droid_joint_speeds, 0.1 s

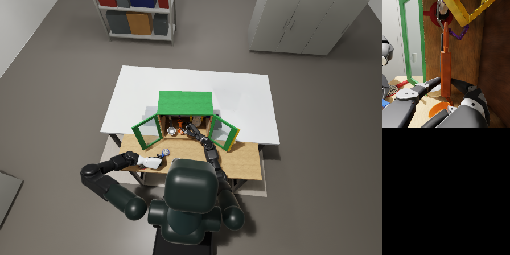R joints -46 2 8 42 6 -7 26, 552 86 157, 6 99 11, 100 -6 1, 14, tips 21 75 203, 16 111 201, 3 69 135, -20 76 137, -43 84 138. L joints -43 67 -73 -9 112 -8 40, 346 209 29, 55 -30 -78, -49 -87 -1, 16, tips 7 92 184, 9 131 179, 20 97 133, 42 104 129, 65 111 125. Camera -82 -16 1277, 49 2 -87, 9 -100 2

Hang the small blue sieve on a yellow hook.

[-0.03, -0.01, -0.01, -0.13, 0.01, 0.16, -0.01, 1.00, 0.000, 0.000, 0.000, 0.000, 0.000, 0.000, 0.000, 0.000, 0.000, 0.000, 0.000, 0.000, 0.000, 0.000, 0.000, 0.00, 0.00, 0.00, 0.00, 0.00, 0.00, 0.00, 1.00, 0.000, 0.000, 0.000, 0.000, 0.000, 0.000, 0.000, 0.000, 0.000, 0.000, 0.000, 0.000, 0.000, 0.000, 0.000]
